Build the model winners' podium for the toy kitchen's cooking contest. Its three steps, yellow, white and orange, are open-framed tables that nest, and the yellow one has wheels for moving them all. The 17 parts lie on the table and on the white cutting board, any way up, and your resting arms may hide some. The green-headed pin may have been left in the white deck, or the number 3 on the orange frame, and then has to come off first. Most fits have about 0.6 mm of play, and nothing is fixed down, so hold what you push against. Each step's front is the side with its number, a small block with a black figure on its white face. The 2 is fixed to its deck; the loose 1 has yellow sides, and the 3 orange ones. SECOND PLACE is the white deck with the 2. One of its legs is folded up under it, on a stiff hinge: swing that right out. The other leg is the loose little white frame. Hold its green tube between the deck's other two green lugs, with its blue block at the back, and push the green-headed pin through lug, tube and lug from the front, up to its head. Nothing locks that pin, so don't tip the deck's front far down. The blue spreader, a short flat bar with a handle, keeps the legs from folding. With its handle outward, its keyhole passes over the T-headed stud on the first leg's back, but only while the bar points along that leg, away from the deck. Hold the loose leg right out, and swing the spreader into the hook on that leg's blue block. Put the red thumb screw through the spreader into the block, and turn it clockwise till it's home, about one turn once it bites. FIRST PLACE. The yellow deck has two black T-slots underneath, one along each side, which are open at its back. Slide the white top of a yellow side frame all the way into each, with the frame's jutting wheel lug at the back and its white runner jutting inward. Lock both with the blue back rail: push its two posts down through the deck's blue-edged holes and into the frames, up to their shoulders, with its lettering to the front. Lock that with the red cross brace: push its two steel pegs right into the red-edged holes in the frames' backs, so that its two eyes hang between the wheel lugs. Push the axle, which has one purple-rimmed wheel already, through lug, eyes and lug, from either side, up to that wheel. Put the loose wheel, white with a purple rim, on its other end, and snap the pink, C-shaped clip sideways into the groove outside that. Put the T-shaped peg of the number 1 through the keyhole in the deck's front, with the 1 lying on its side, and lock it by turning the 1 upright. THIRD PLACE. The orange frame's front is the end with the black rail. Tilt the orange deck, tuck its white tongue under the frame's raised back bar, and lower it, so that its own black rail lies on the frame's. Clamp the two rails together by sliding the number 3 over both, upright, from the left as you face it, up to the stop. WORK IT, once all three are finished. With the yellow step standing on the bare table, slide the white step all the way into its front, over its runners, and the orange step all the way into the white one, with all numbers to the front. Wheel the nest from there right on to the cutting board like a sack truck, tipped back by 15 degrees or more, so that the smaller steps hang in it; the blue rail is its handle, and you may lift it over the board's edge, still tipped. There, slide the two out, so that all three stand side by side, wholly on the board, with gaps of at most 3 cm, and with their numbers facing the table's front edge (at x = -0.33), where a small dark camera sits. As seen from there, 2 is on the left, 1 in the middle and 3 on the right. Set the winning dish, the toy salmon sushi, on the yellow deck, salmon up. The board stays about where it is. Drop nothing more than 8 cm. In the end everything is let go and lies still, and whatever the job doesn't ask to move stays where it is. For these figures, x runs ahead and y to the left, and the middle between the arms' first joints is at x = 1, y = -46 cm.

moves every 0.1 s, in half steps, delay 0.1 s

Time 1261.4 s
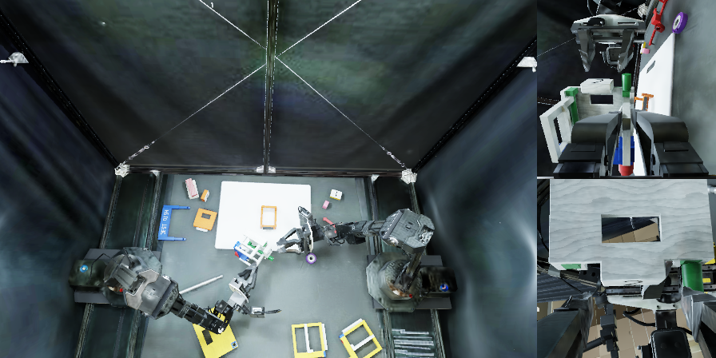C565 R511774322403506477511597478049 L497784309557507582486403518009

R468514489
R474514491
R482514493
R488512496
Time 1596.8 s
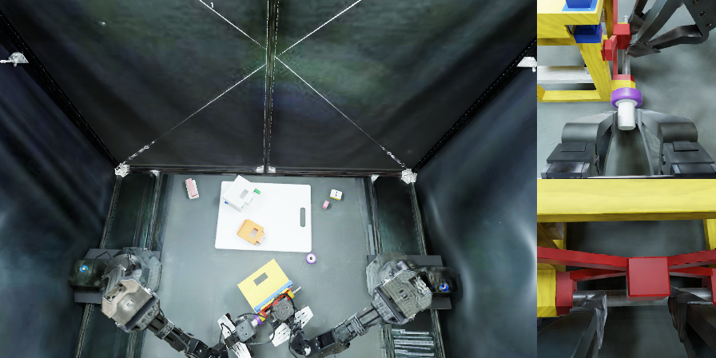C565 R511798276459571557581500559034 L495806264563564544442500582019

R521460486499502504500 L488496493
R540458492503504503500 L487498494
R567456519506506502500 L487498494
R585456538510508503500 L488496493
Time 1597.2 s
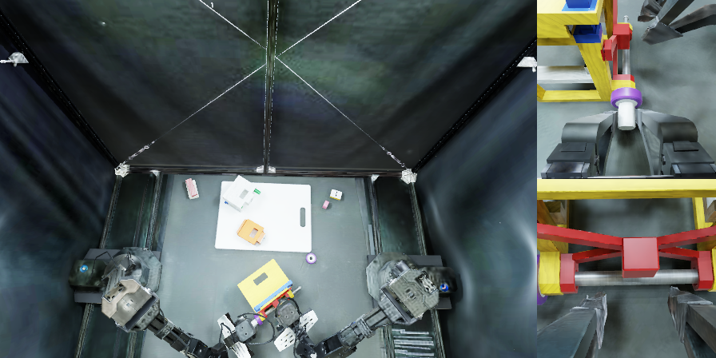C565 R515793273458570557581500559034 L495806264563564544442500582019

R602456565513510506500 L489498494
R614460582515510507500 L489496491
R610474597517510508500 L489498494
R602488603520510511500 L489498491
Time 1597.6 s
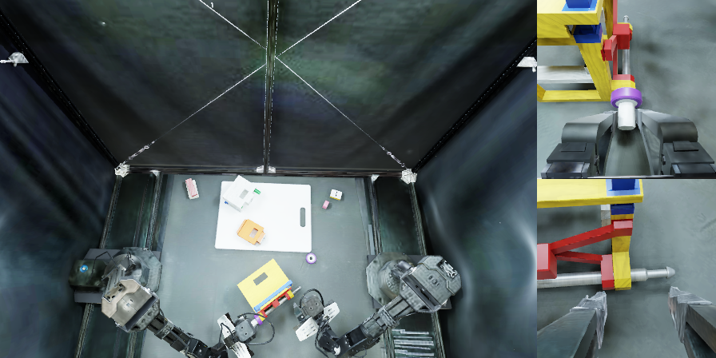C565 R532786283459565564584500555034 L495806264563564544442500582019

R580524611521510509500 L489496491
R563552616521508509500 L489496491
R546572609519506505524 L489496494
R536580601516504503524 L489496494
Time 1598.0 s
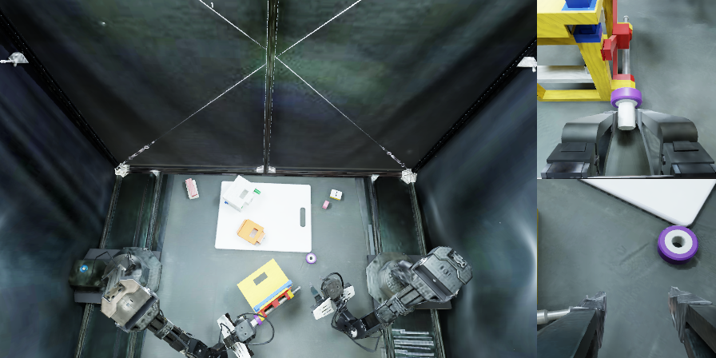C565 R544789297457556571586502551034 L495806264563564544442500582019

R528568577513502497514 L494498495
R527550558508500496500 L497498495
R521528538507500495500 L498498496
R518512525507502495500 L497498495
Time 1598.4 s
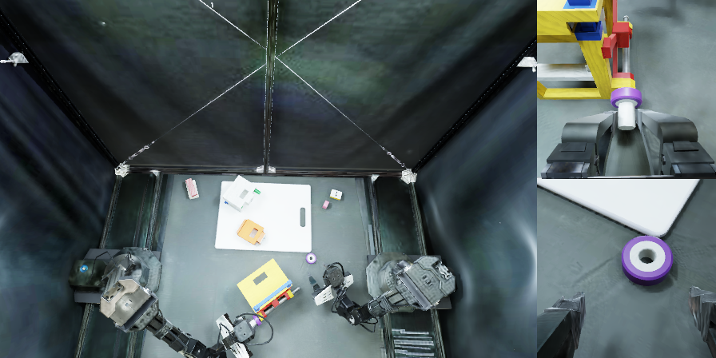C565 R547800309456551574587502550058 L494806264563564544442500582019

R513504516505502497500 L501498496
R508500512 L504500495
R508498512 L505500494
R510498513 L505500494
R508498512 L504502495
R510500513 L504500495
R510500513 L505500494
R508498512 L503500493
R508498512 L503500493
R511500512 L505500494
R508500512 L505500494
R510500513 L505500494
R508498512 L505500494
R508498512 L503500493
R508498512 L504500495
